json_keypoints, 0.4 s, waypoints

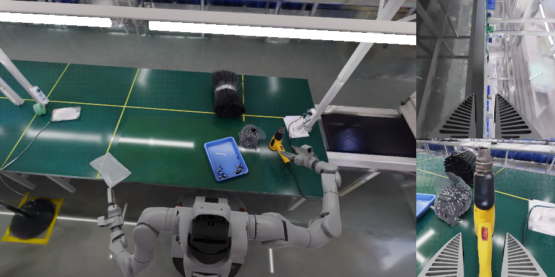R 593 -476 127, 71 41 -58, 50 -87 0, 77. L 260 651 5, 90 43 -2, 2 1 100, 35. Camera -175 7 1374, 55 3 -84, 8 -100 1
{"right": {"points": [508.1, -525.0, 195.6, 568.6, -433.6, 126.7, 617.3, -518.0, 126.4]}, "left": {"points": [151.8, 599.1, 7.3, 260.4, 651.4, 32.9, 259.5, 651.0, -22.5]}}

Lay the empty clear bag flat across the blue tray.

{"right": {"points": [509.0, -525.7, 196.4, 568.2, -433.9, 126.6, 617.9, -518.2, 126.3]}, "left": {"points": [182.4, 610.7, 9.1, 290.8, 663.6, 27.0, 289.6, 663.0, -16.2]}}
